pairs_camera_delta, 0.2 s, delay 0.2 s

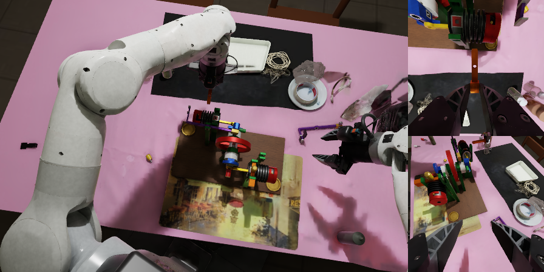R 338 35 785, -48 2 88, 48 -83 28, 56. L 24 -172 888, -2 31 95, -99 -13 2, 16. Camera 960, 0 -33 -95

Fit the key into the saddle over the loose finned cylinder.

R: position x=+0 y=+0 z=+0 grip=-1 | L: position x=+35 y=+8 z=+0 rotation rx=-0.7 ry=+2.3 rz=+2.4 grip=-16
